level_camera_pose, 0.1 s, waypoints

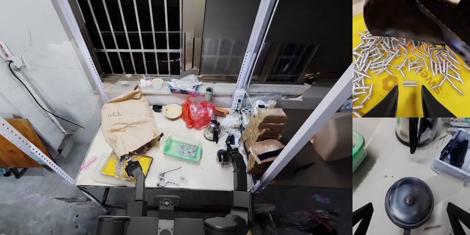R 323 1102 653, -15 74 66, 97 -1 23, 99. L -347 1188 604, -43 70 56, 79 -1 61, 29. Camera 1225, -1 74 67, 100 2 0
R581775413485574566597499523099 L413797401457570556579499561029

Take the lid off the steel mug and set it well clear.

R580782417485574565597500523099 L413800402457571556579499562031
